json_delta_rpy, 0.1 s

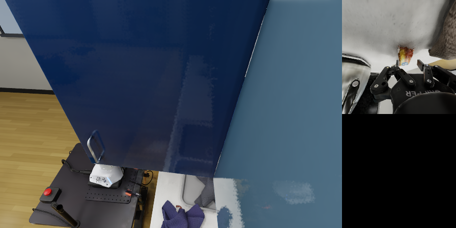R 487 491 33, -32 57 -75, -88 -48 1, 65. Camera 454 -594 1111, -6 75 -65, 100 8 0

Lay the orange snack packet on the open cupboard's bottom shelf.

{"arm": {"position": {"x": -0.6, "y": -0.5, "z": -0.1}}}
